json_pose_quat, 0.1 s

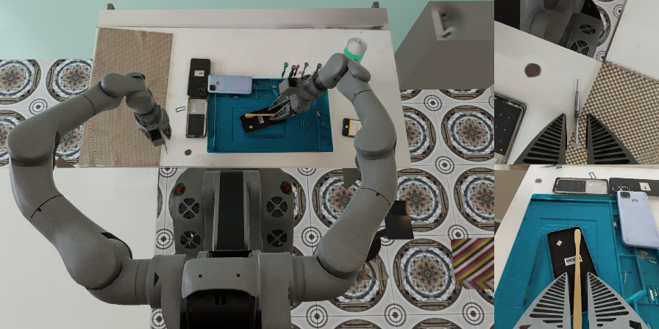R 582 -158 30, -4 56 -83, 100 6 0, 27. L 498 244 17, 0 0 -100, -33 94 0, 32. Camera -6 -43 1244, 31 -1 -95, -2 -100 1
{"right": {"position": [0.582, -0.158, 0.030], "rotation": [0.213, -0.656, -0.697, -0.198], "gripper": 0.027}, "left": {"position": [0.498, 0.244, 0.017], "rotation": [0.001, -0.167, 0.986, 0.001], "gripper": 0.032}}

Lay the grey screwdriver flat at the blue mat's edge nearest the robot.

{"right": {"rotation": [0.214, -0.655, -0.697, -0.198], "gripper": 0.028}, "left": {"position": [0.499, 0.245, 0.017], "rotation": [0.002, -0.164, 0.986, 0.001], "gripper": 0.027}}
